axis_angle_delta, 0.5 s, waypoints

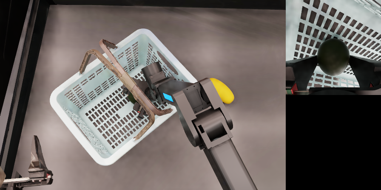R 463 -19 43, 17 34 -93, -89 46 0, 62. L 246 254 458, 99 2 -12, -3 100 -3, 84. Camera 147 -4 1019, 32 -2 -95, -6 -100 0

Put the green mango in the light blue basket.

right position: 0.2 0.3 0.2; rotation: 0.65 0.47 0.60 0.8; gripper: 7.9
left position: 0.0 0.0 0.0
